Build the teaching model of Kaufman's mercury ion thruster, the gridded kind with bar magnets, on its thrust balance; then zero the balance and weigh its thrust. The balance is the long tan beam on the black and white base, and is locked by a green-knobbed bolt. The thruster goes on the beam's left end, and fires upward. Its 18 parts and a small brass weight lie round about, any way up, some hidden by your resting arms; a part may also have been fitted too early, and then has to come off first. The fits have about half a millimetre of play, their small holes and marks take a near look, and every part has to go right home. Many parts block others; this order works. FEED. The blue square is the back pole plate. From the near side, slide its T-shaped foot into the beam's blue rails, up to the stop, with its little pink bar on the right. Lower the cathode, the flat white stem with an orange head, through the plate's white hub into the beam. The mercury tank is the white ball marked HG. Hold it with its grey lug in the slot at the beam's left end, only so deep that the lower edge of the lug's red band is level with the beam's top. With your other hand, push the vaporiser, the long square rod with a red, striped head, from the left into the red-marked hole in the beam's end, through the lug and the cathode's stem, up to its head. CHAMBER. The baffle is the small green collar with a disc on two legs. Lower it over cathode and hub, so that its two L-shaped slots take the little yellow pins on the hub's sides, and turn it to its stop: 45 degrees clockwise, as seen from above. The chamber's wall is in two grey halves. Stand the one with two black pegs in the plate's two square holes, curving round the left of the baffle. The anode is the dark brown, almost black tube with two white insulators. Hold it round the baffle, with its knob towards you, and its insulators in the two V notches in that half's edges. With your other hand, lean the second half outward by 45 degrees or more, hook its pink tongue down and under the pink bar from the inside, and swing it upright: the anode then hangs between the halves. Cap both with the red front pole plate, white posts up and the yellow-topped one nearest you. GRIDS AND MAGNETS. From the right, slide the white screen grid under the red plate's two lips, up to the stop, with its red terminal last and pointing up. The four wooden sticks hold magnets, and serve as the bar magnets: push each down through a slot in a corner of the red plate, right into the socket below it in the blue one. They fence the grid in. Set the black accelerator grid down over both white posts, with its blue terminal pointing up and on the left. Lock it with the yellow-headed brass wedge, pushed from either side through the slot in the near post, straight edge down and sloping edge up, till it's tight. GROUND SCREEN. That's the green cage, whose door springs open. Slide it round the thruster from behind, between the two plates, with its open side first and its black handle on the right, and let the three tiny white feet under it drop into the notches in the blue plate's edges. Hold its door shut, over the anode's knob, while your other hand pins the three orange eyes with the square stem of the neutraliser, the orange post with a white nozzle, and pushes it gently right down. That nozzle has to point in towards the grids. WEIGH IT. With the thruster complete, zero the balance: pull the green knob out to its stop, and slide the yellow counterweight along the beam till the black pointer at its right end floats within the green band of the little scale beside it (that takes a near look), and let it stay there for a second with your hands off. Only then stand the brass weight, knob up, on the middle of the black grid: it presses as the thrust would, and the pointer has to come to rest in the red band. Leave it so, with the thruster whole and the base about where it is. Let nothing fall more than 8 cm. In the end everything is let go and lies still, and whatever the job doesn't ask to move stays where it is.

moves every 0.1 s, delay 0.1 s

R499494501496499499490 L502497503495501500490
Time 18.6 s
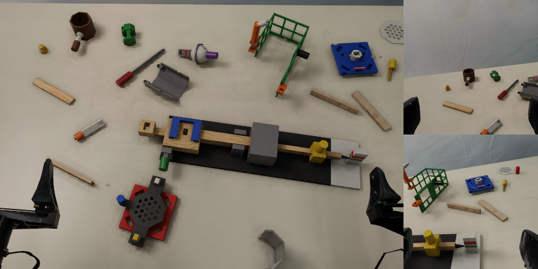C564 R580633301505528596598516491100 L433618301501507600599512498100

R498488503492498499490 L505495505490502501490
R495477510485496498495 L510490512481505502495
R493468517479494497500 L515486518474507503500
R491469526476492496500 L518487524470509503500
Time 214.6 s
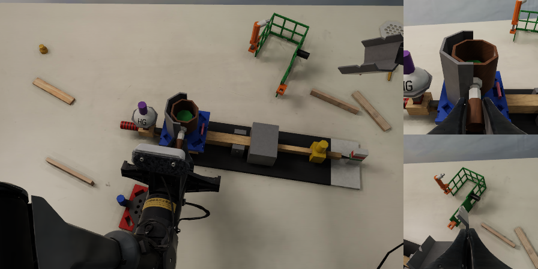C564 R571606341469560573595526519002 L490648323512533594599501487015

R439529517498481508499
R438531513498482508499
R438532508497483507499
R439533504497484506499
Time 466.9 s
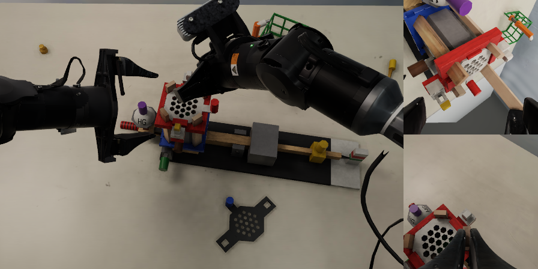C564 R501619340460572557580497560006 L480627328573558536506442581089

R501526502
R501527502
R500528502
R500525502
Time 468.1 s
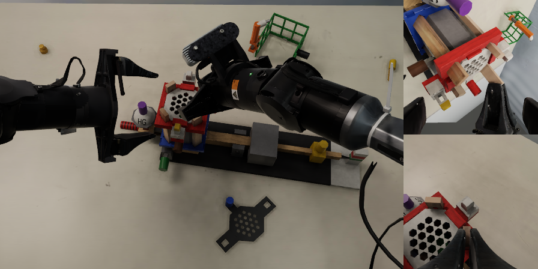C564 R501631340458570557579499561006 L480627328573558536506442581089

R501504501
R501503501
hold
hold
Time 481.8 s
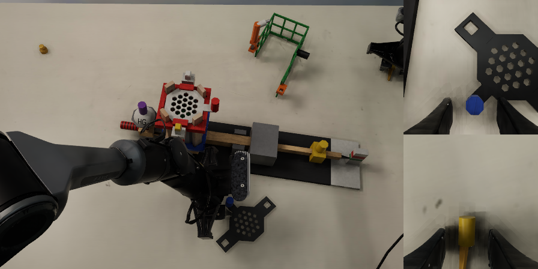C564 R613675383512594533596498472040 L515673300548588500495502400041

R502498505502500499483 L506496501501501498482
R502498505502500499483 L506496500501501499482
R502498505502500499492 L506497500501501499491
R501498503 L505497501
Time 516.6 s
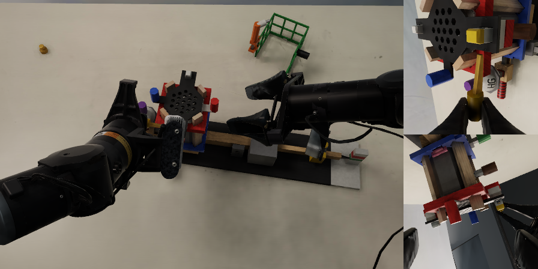C564 R514627327414549516464466413090 L476633324512570571489572431013

hold
hold
hold
hold
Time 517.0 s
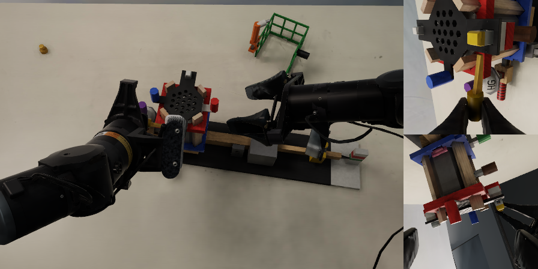C564 R514627327414549516464466413090 L476633324513570571490572431013

hold
L501501499500498501505
L501502499500496501500
L501502500500496501500
L502500500
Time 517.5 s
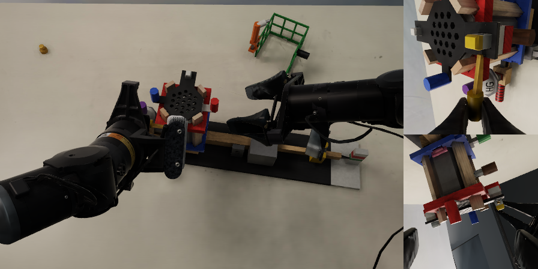C564 R514627327414549516464466413090 L477634324512570570492571430013

L503498500
L503498500
L503498500
L502498500
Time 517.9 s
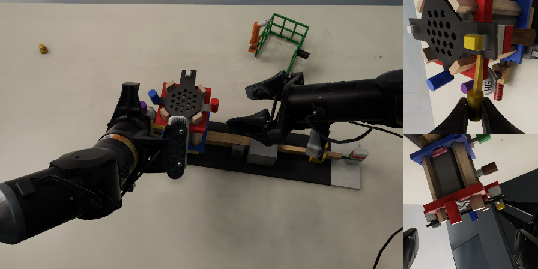C564 R514627327414549516464466413090 L477635324510570571493571430013

L502498500
L502498500
L502498501
L501498501
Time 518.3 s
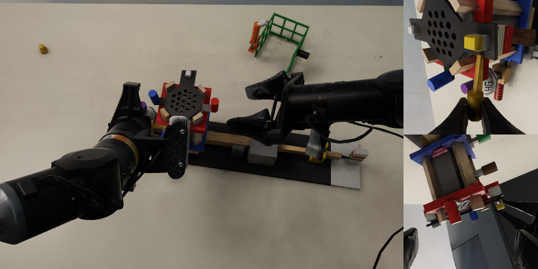C564 R514627327414549516464466413090 L477635324510570571492572431013

hold
hold
hold
L500499499
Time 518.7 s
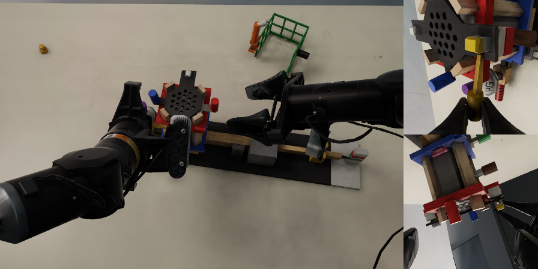C564 R514627327414549516464466413090 L477634324510570571492572431013

L500498499
L500498498
L500498498
L499498498
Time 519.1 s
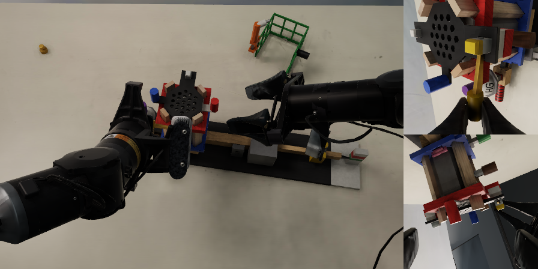C564 R514627327414549516464466413090 L478634324510570571491572431013

L499498499
L499498499
L499498499
L499498499
L499498500
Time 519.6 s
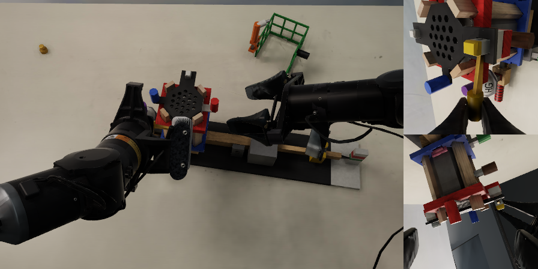C564 R514627327414549516464466413090 L478634323510570571491571431013

L499498500
hold
hold
hold
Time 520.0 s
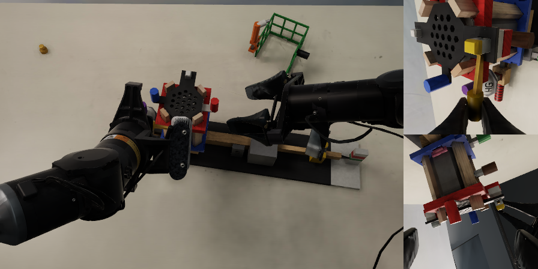C564 R514627327414549516464466413090 L478634323510570571492572431013

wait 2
L501500500
L502500500
L503500500
L505500499
L506501499
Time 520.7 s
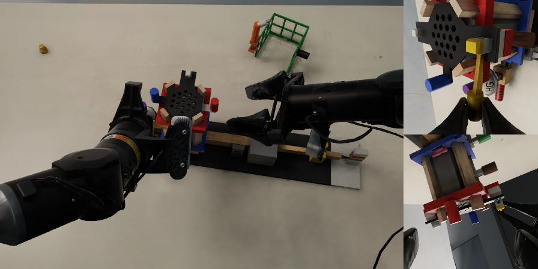C564 R514627327414549516464466413090 L478633323510570571492572431013

L506502499
L504502500
L504503500
L503503500
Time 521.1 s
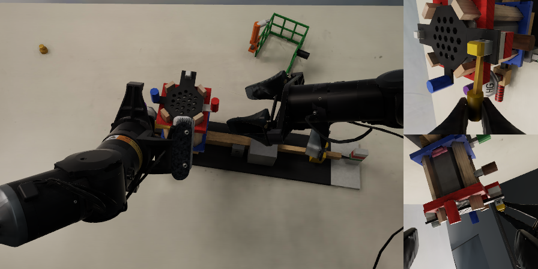C564 R514627327414549516464466413090 L479633323510570571492572431013

L503503500
L503503501
L503502501
L502501500
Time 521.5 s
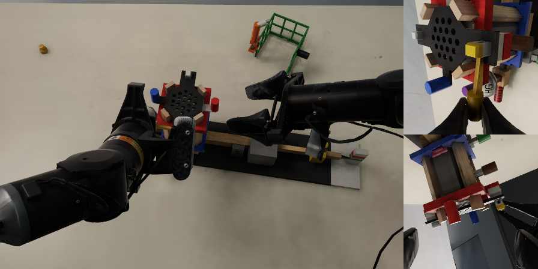C564 R514627327414549516464466413090 L479634323509570571492571430013

hold
hold
hold
hold
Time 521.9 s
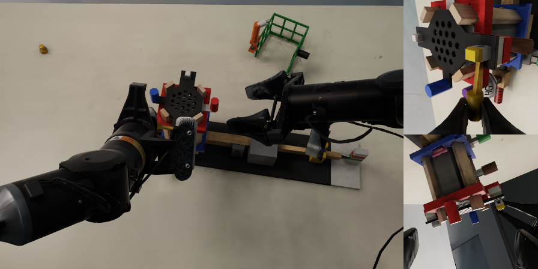C564 R514627327414549516464466413090 L479634323510570571492572431013

L500501500500500500508
L502501500
L504502500
L506502500
L508501499
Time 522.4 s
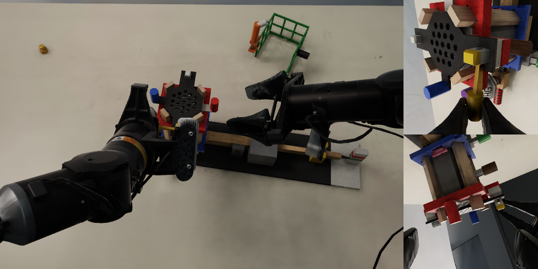C564 R514627327414549516464466413090 L480634323510570571492572431014

L508500499
L508500499
L507500499
L506500499
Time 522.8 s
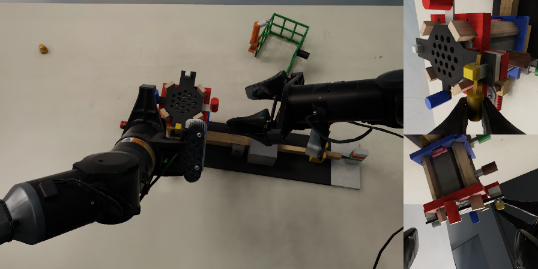C564 R514627327414549516464466413090 L483634323511570571492572431014

L504500499
L502500499
L502500500
hold
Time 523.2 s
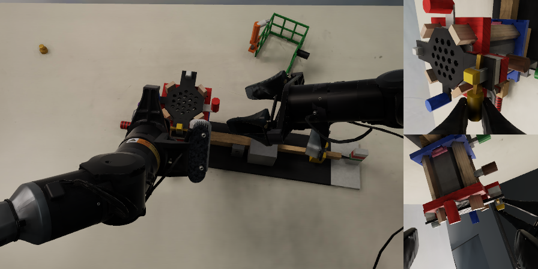C564 R514627327414549516464466413090 L484634322510570571492572431014

hold
hold
hold
L501501499
L502501499
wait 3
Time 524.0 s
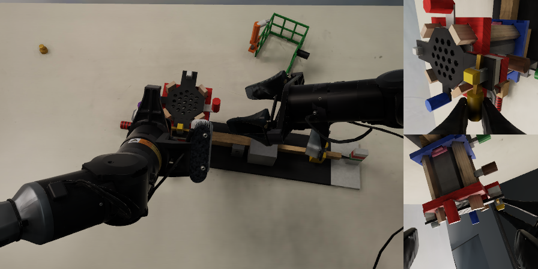C564 R514627327414549516464466413090 L485634322509570571492572431014

hold
L501501500500501500515
L501500500500501500515
R506507503504498495460 L497497497500501499508
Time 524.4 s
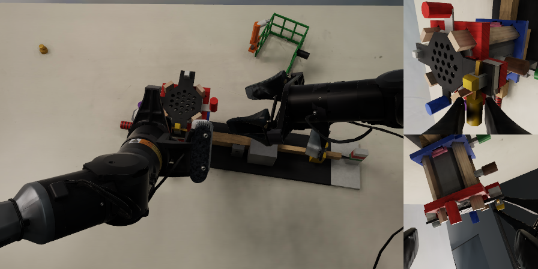C564 R514627327414549516464466413090 L485635322509570571492572431023

R513513506508497490460 L494493495
R525524513517493480467 L488486490500499499500
R535533519523489472486 L483482486500498498500
R544535525528486466500 L481479488497492492512
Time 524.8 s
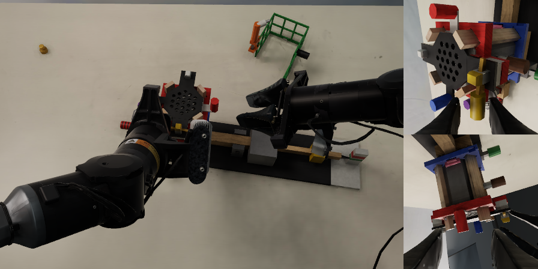C564 R518631328420557517465479408044 L484632321512569571493572431028

R550536528528484463500 L479477492495485486512
R554533530528482462500 L483474497492478477506
R556529532528480461500 L486470503491472470500
R557523533527478461500 L489466505490469465500
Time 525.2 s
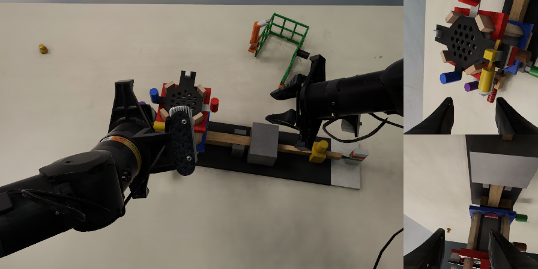C564 R533641336441576526483520404042 L480624319512571570517568428039

R558518534526478461500 L491464505490469463500
R559512536525477461500 L491461504490469461500
R558507537524476461500 L492459503490470461500
R557502537523475460500 L492456502490472460500
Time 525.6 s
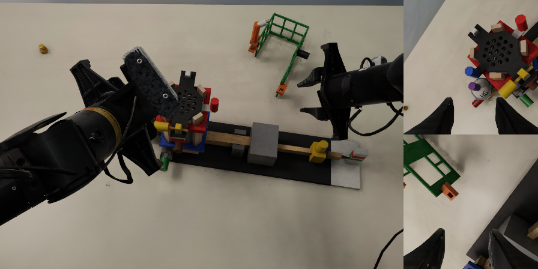C564 R550647346465585539520547414042 L478613322517571568564544437039

R556498537522475460500 L493454501490473459500
R554493537520474459500 L494455500489474459500
R552489538519474459500 L496456500488475459500
R548486537518473459500 L502473504484475461500
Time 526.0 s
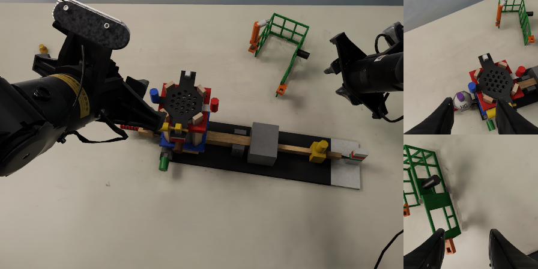C564 R567647357488584553561549438042 L476599323527568568592503460039

R544485535517472459500 L507488508480476464500
R535490532515470459500 L511508515475475467500
R527495529513469459500 L514521521472475469500
R517506520508468461500 L514527524471474470500
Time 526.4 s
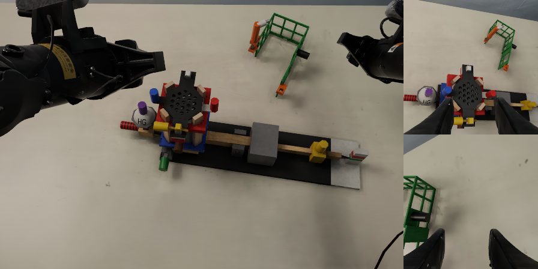C564 R579644367502575566592525470042 L478596327535570562592461493039

R511516512504467462500 L514527527471473471500
R502514514507465463500 L512524529472472471500
R497508518511467465500 L509522531473471471500
R494501518511473476500 L505512521483480480500
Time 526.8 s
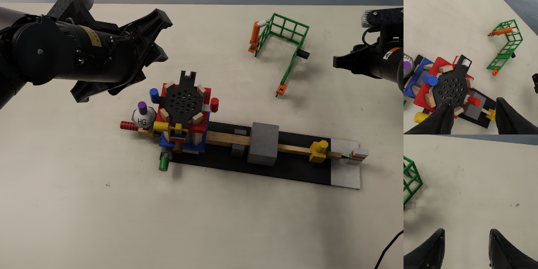C564 R583648371504567574599487506042 L481608336540578549571440537039

R486502514510471477500 L503511522484480480500
R481508510509468475500 L502513526482477478500
R476514506509463472500 L500517533477472474500
R472517503509461471500 L498520536475469472500
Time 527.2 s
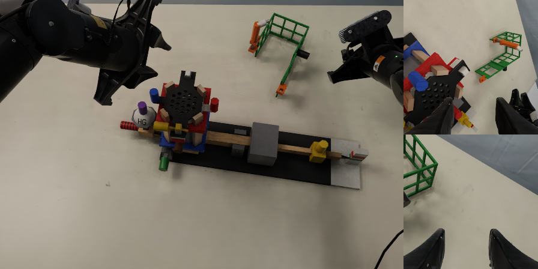C564 R578648376495558581585460534042 L482615343546578542543439566039

R468517498510460473500 L495519537475468472500
R464517494511460474500 L493518537476467472500
R469514492509467480500 L490518538476467472500
R474512492508473485500 L487518539476467472500
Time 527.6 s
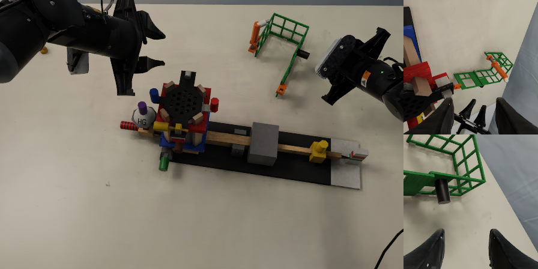C564 R568653375475553581549435558042 L481625354554575538497457590039

R485507495505484492500 L484518539477468473500
R492505498503491496500 L481517538478468474500
R497503499501496499500 L483512531483474479500
R499503500 L485508524488479483500
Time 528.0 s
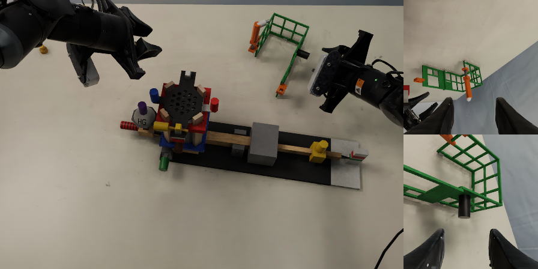C564 R563655374466552579533428561042 L476634365560569540455488588039

R500503500 L491501514494488490500
R500503500 L495496508498494494500
R500502500 L497494504501498497500
L498494503
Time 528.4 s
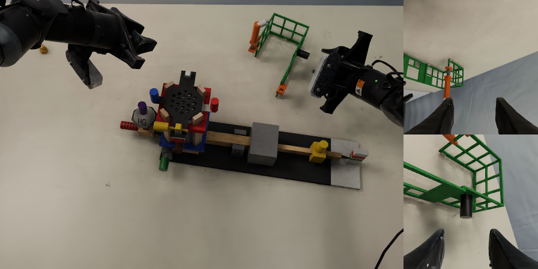C564 R563655373465552578532428562042 L473636369561567542442501582039

L498494502
L498495502
L498496502
L498496501
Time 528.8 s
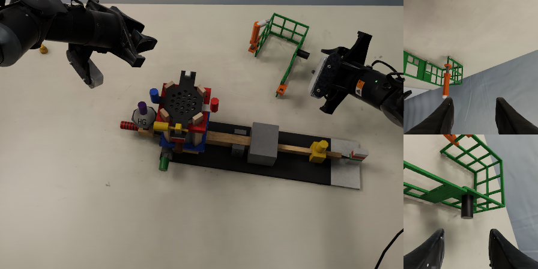C564 R563655373465552578532428562042 L473636370562566543442502581039

L499497500
L500498500
hold
hold
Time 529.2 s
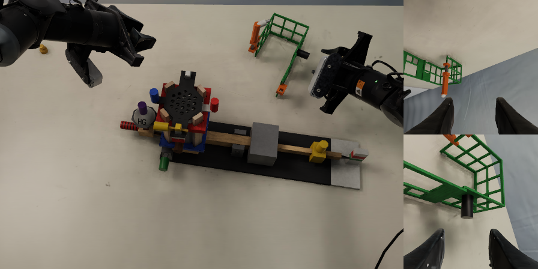C564 R563655373465552578532428562042 L473636370562565544442501581039

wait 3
R497503505
R494506510
R490511519
R488515526
